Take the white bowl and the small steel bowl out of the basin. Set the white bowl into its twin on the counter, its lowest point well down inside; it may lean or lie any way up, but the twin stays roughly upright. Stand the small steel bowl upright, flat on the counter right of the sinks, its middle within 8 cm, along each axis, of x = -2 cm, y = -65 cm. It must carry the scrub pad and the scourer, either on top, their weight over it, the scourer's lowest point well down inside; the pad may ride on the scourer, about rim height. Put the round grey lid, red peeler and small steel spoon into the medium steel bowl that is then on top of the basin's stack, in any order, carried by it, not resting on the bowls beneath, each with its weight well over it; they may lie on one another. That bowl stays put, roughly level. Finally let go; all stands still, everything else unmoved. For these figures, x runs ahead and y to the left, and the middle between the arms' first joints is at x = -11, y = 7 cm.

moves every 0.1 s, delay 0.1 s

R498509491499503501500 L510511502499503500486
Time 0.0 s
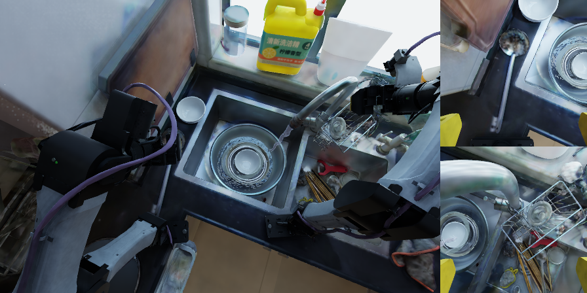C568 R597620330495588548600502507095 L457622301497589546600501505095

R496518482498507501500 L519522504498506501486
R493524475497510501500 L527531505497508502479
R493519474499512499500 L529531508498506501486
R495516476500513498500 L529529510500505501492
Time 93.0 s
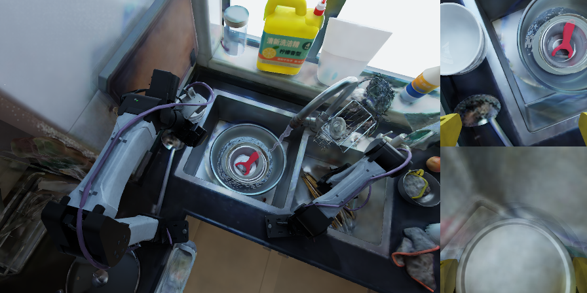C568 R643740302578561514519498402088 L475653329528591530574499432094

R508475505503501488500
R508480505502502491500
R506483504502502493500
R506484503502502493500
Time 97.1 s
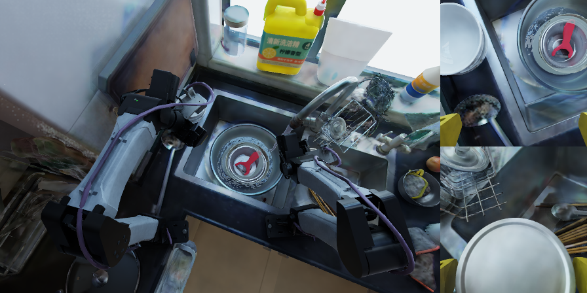C568 R581687313568564535534515407088 L475653329528591530574499432094

R475506486485497495500
R478509485485498495500
R477511485485497494500
R469513489484495494500
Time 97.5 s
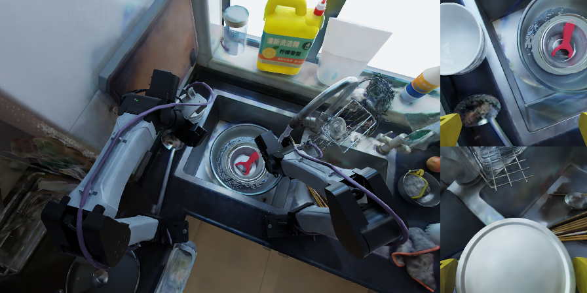C568 R569687317566564539540514410088 L475653329528591530574499432094

R478511487485496494500
R482515486486497494500
R481521485485497494500
R474527487484495493500
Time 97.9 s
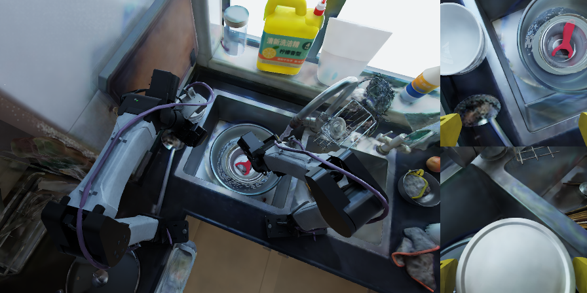C568 R557689320563565543546513412088 L475653329528591530574499432094

R482523486485497494500
R484525485485497495500
R483529485485497495500
R476536486484495496500
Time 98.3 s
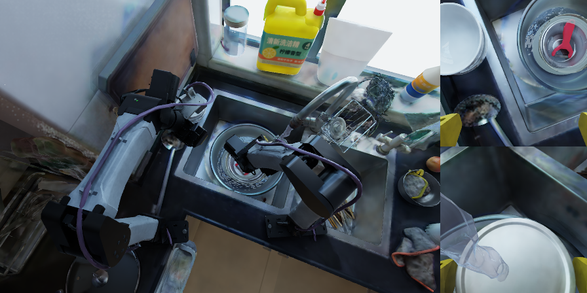C568 R548693323561565546551511415088 L475653329528591530574499432094

R483532484485497496500
R485533484486497496500
R485535485486497496500
R481541485485496496500
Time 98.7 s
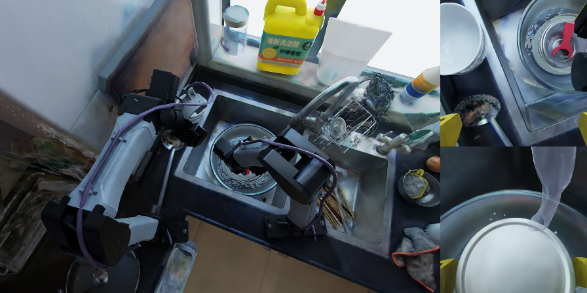C568 R538701325558566548556511418088 L475653329528591530574499432094

R488535483485497495500
R490537482486498495500
R491541482486498495500
R490546482486497494500
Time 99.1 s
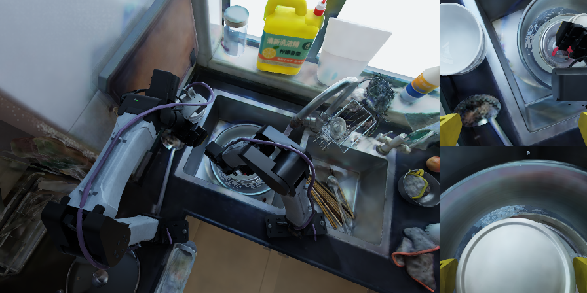C568 R529709327554568550559512420088 L475653329528591530574499432094

R497538479486498494500
R504535478486499494500
R508532478486499493500
R510534477486499492500
